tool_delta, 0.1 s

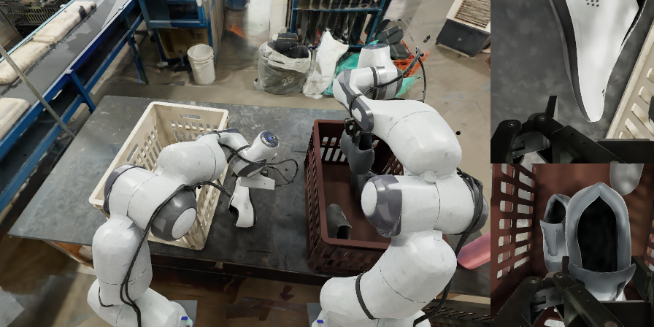R 426 741 679, 17 97 -19, -99 17 0, 63. L -20 965 650, -24 96 17, -97 -24 -1, 88. Camera 1112, -2 79 61, 100 2 0

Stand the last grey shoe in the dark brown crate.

R510511501496497499460 L498498504500500500501
